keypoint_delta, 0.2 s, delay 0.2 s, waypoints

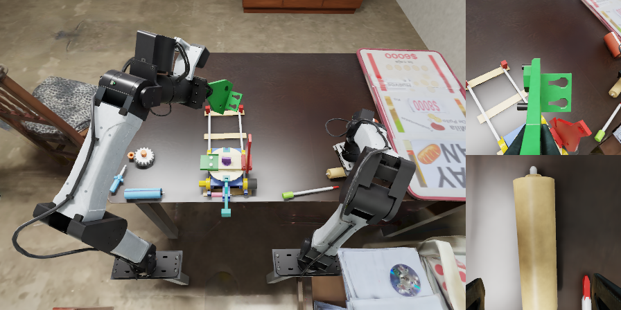R 424 770 417, 25 97 5, 17 0 -99, 75. L -59 447 455, 54 60 59, 82 -22 -53, 8. Camera 843, 1 86 51, 100 -2 0

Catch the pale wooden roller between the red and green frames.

R500501500501500483496500517 L499500500494501505507498496
